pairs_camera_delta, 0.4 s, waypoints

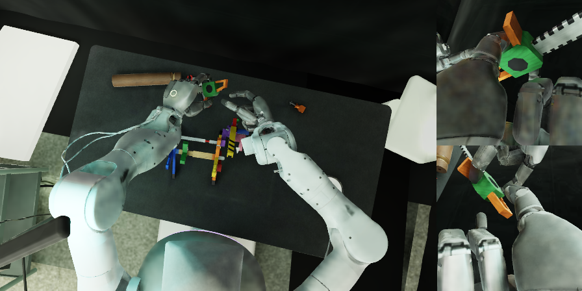R 31 -136 1029, -89 -31 34, -45 41 -80, 43, tips -53 -70 200, -50 -122 200, -27 -79 96, -7 -82 91, 12 -87 82. L -28 -172 1066, 57 -23 79, -16 -97 -16, 41, tips -54 70 196, -54 124 197, -26 78 96, -7 82 92, 11 86 82. Camera 1287, 0 -4 -100

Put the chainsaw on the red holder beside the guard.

R: position x=-45 y=-34 z=+29 rotation rx=-5.5 ry=+4.3 rz=+12.8 grip=+3 thumb thumb_x=+0 thumb_y=+0 thumb_z=+0 index index_x=+0 index_y=+0 index_z=+0 middle middle_x=+0 middle_y=+0 middle_z=+0 ring ring_x=+0 ring_y=+0 ring_z=+0 | L: position x=+0 y=+0 z=+0 rotation rx=+0.0 ry=+0.0 rz=+0.1 grip=-41 index index_x=+0 index_y=+0 index_z=+0 middle middle_x=+0 middle_y=+0 middle_z=+0 ring ring_x=+0 ring_y=+0 ring_z=+0
